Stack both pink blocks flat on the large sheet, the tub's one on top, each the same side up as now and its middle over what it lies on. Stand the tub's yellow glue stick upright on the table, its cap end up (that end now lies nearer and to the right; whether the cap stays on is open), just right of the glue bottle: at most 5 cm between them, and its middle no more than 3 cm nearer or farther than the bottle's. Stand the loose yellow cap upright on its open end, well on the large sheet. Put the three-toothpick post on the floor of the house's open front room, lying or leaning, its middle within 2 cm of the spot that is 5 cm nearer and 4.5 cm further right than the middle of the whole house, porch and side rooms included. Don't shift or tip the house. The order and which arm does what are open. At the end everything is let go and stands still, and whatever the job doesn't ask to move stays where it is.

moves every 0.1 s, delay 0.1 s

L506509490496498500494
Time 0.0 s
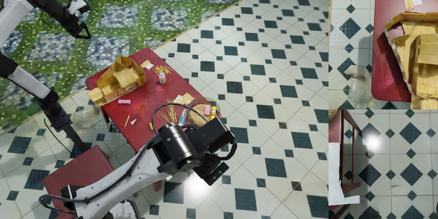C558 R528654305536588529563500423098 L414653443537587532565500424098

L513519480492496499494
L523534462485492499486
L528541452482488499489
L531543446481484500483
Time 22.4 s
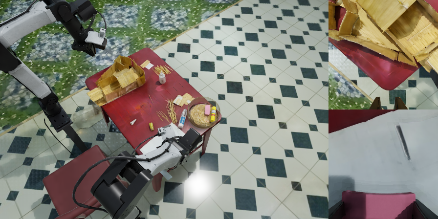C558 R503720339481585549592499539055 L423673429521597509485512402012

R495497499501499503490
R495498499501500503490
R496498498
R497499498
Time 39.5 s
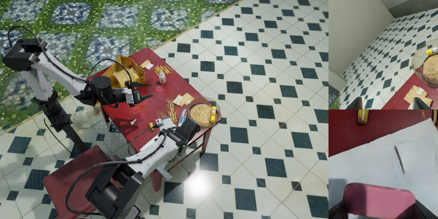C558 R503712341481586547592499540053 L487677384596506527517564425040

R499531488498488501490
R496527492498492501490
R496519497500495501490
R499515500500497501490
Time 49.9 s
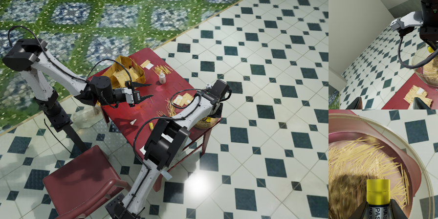C558 R548710382516590541594499466018 L487677384596506527517564425040

R442439519517521537490
R442444519514522539490
R443444519513523540490
R445442520510524540490
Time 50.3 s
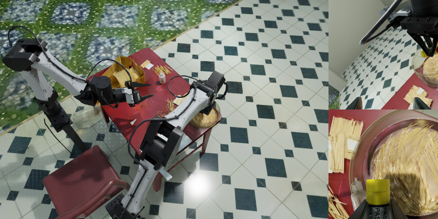C558 R530703384491590542577533446018 L487677384596506527517564425040

R445443519508524540490
R444445519505524540490 L502500498500499499500
R444451518501523541490 L505500496499498498500
R451457516500520536490 L506500495498498498500
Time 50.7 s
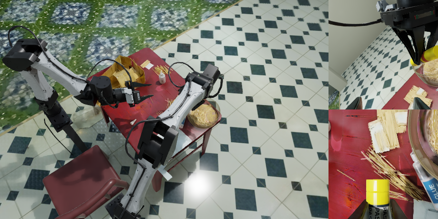C558 R516694386471585544549553431018 L487677383596506527517564425040

R460462516500517531490 L507499495498498498500
R471473513500513524490 L505495498498498497500
R480477513502509518490 L503494500498498497500
R489480514505506510490 L502495500
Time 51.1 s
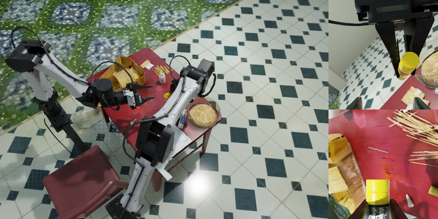C558 R506688386457579544522556420018 L488678382596506528518564425040

R495481514507503505490 L502496500
R498482515508501502490 L502497499
R498482515509500501490 L502497500
R499482515509500501490 L501499500
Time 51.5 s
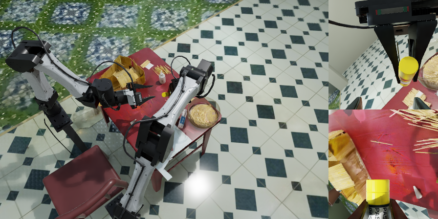C558 R505688386455578543519556419018 L489677382596505528519563425040

R499483515509500500490
R500485514509499500490
R500490510507499499490
R501494506504499499490
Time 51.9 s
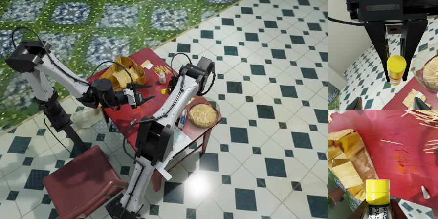C558 R505684390455575549518561423018 L489677382596504529520562424040

R501498503
hold
hold
R500502499
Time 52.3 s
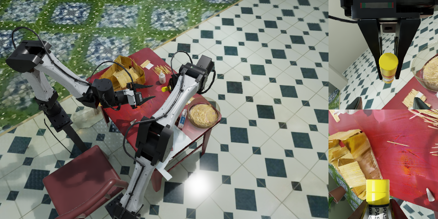C558 R505683390455574549519562424018 L489677382596504529520562424040

R500502499
R500502499
R500502499
R500502499
R501502499
R500502499
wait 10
L508499500
L517498501
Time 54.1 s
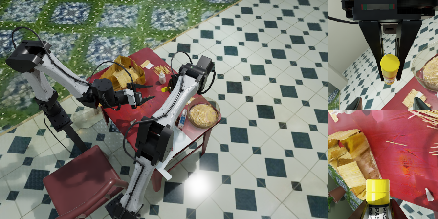C558 R505684390455575549519562424018 L490676382596504529520562424040

L526498503
L528501505501500502500
L523505507501500503500
L517508506501500504500
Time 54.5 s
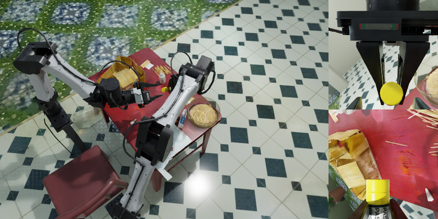C558 R505684390455575549519562423018 L499674383595502530523561424040

L511509504501501504500
L508508503501501504500
L504507502501501504500
L502506502501501503500
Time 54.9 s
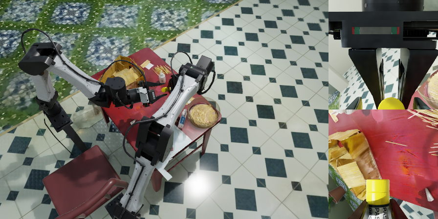C558 R505684390455575549519562423018 L501675384595503530522562424040

L501506501501501503500
L501506502501501503500
L501506502501501503500
L501505502
